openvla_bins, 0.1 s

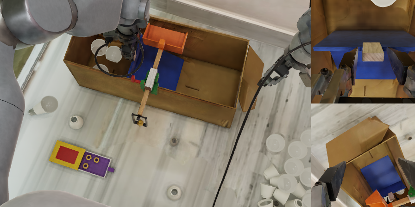R 291 -75 948, -19 26 95, -66 68 -32, 75. L -74 -158 1180, 1 31 95, 27 -92 30, 41. Camera 1211, 0 -30 -95

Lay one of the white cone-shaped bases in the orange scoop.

128 128 128 128 128 128 190 128 124 119 128 128 128 115
